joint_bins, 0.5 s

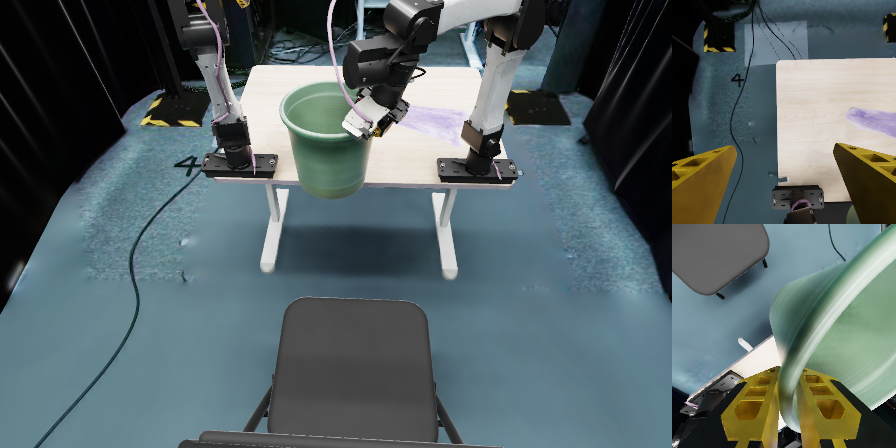R joints 121 90 90 -82 17 -30, -113 -29 860, 18 26 -95, 47 82 32, 13. L joints 13 78 99 -83 7 11, 282 357 954, 47 -1 -88, 1 -100 1, 94. Camera -835 -10 1383, 66 5 -75, 6 -100 -2

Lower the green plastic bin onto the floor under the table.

167 137 133 120 129 172 0 128 128 128 128 128 128 255
